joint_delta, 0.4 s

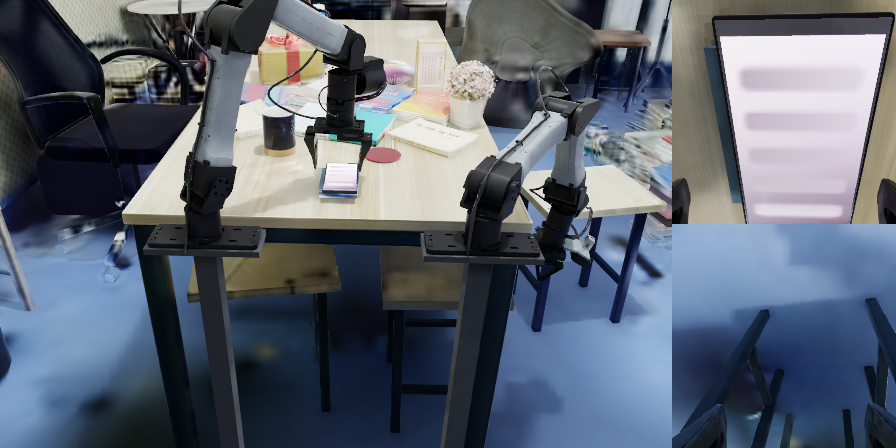R joints -37 167 96 -14 -9 61, 358 -495 -277, 16 8 -98, -98 15 -15, 67. L joints -45 108 78 -64 0 -44, 229 18 60, -5 5 -100, -3 -100 -5, 91. Camera -930 -32 580, 87 4 -50, 5 -100 0

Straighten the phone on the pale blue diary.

R500500500500500500501 L500465616382500501501
